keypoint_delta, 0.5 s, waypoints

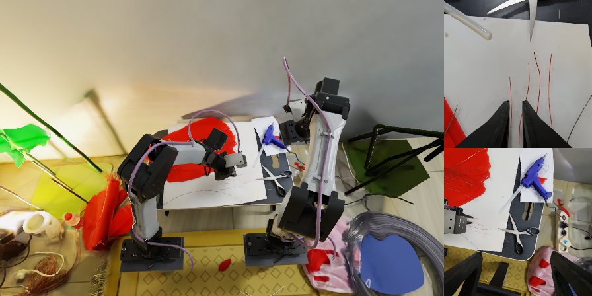R 214 622 462, -15 91 38, 97 5 26, 67. L 31 855 455, 56 83 5, 13 -3 -99, 12. Camera 902, -1 83 56, 100 2 0

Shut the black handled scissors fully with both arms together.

R528549525490498455438506485 L546459488494505501462519507
